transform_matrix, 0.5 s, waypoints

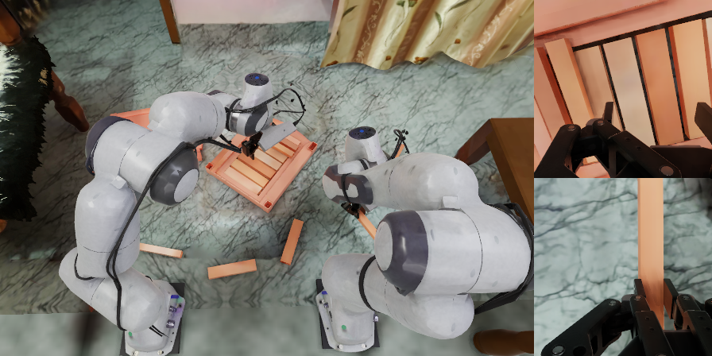R 252 -364 104, -28 -20 -94, -51 86 -3, 22. L 506 -44 86, -8 -4 -100, -62 78 2, 80. Camera -129 -30 1114, 46 -3 -89, -3 -100 2
right matrix: -0.812 -0.510 -0.285 0.252 -0.470 0.860 -0.199 -0.364 0.346 -0.028 -0.938 0.104; gripper: 0.022
left matrix: -0.781 -0.619 -0.080 0.506 -0.618 0.785 -0.041 -0.044 0.089 0.017 -0.996 0.086; gripper: 0.080

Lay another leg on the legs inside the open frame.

right matrix: -0.734 -0.624 -0.267 0.360 -0.587 0.781 -0.213 -0.248 0.342 0.001 -0.940 0.116; gripper: 0.000
left matrix: -0.957 -0.089 -0.277 0.391 -0.086 0.996 -0.024 0.142 0.278 0.001 -0.961 0.095
